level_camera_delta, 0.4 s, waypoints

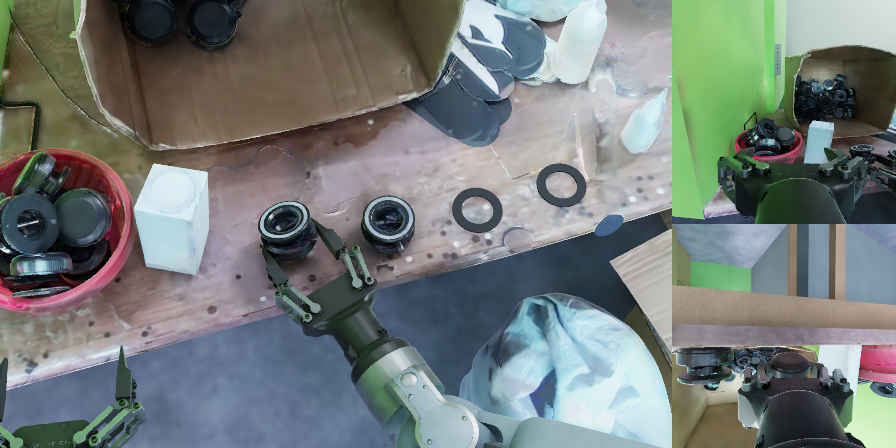R -52 920 452, -54 10 84, -84 0 -54, 61. L -247 800 277, -10 24 96, 99 -1 11, 103. Camera 953, 0 89 45, 100 0 0

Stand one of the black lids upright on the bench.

R499509499499501500519
